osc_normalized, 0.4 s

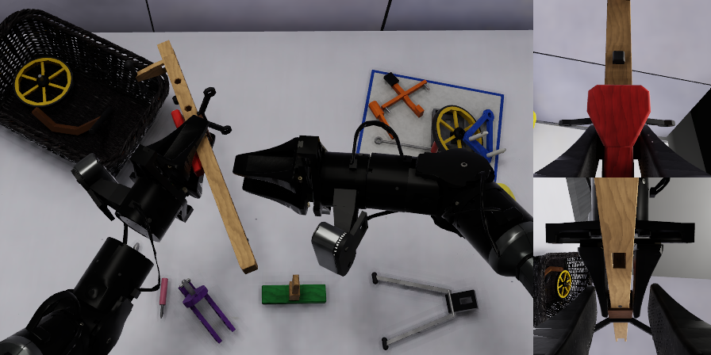R 310 34 297, 14 97 -18, 5 18 98, 34. L 366 94 281, 87 -49 4, 5 17 98, 25. Camera 28 14 931, 40 0 -92, 1 -100 0

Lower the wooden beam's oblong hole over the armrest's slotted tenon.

[0.014, 0.099, -0.020, -0.001, 0.002, 0.008, 0.33, 0.000, 0.000, 0.000, 0.000, 0.000, 0.000, 1.00]
